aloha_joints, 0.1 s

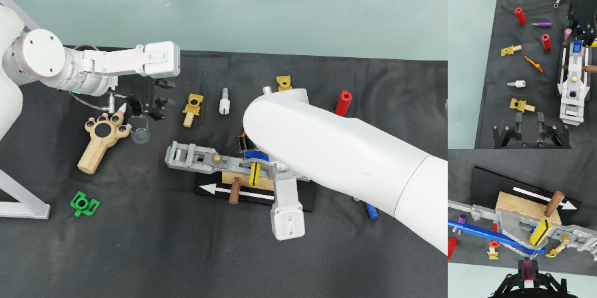R joints 93 6 -108 -64 -33 -38 50, 563 18 141, 37 10 -92, -28 96 -1, 10. L joints -89 38 109 -51 -50 -5 -54, 620 179 183, 32 -59 -74, -94 -9 -33, 21. Camera 141 45 955, 45 4 -89, 8 -100 0
[-1.561, 0.660, 1.899, -0.888, -0.868, -0.085, -0.940, 0.30, 1.621, 0.109, -1.884, -1.110, -0.571, -0.664, 0.870, 0.14]

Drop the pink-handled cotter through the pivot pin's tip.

[-1.560, 0.660, 1.899, -0.888, -0.868, -0.085, -0.940, 0.30, 1.618, 0.109, -1.881, -1.108, -0.572, -0.666, 0.871, 0.33]
